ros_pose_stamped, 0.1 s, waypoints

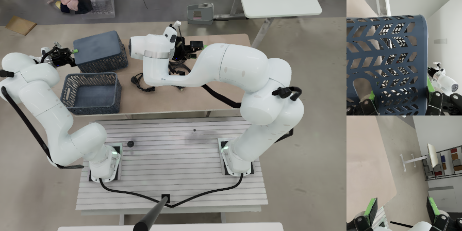R 393 -174 323, 24 -88 -40, -24 -46 86, 82. L 610 553 96, 23 -97 2, -1 2 100, 73. Camera -189 -27 988, 37 0 -93, -4 -100 -2
right_pose: {position: {x: 0.3931, y: -0.1738, z: 0.3231}, orientation: {x: 0.837, y: -0.039, z: 0.168, w: 0.519}}
right_gripper: {position: 0.0820}
left_pose: {position: {x: 0.6097, y: 0.5532, z: 0.0964}, orientation: {x: 0.696, y: 0.079, z: 0.085, w: 0.709}}
left_gripper: {position: 0.0731}

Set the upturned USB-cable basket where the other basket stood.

right_pose: {position: {x: 0.3932, y: -0.1734, z: 0.3231}, orientation: {x: 0.837, y: -0.038, z: 0.169, w: 0.519}}
right_gripper: {position: 0.0824}
left_pose: {position: {x: 0.6096, y: 0.5532, z: 0.0905}, orientation: {x: 0.701, y: 0.081, z: 0.076, w: 0.705}}
left_gripper: {position: 0.0324}
